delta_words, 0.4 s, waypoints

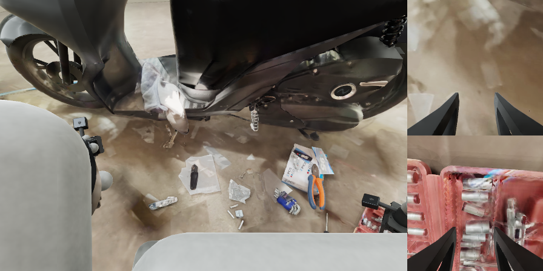R 618 717 248, 1 100 -1, 65 0 76, 39. L -449 613 540, -29 65 70, 94 5 35, 36. Base. Camera 752, 0 72 70, 100 0 0

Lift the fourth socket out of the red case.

R down 11 near 1 tipaway 0 close 1 L right 0 close 1 B500500500
